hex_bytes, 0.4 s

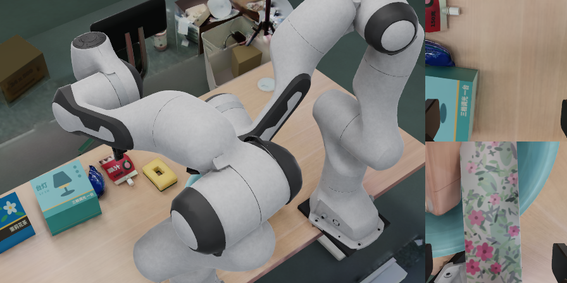R 80 1136 891, 47 83 29, 11 -38 92, 85. L -254 995 860, -2 100 1, 60 2 -80, 85. Camera 1313, 0 75 66, 100 0 0

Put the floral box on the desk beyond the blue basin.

80780484E7D980E78D004800800800800800800004
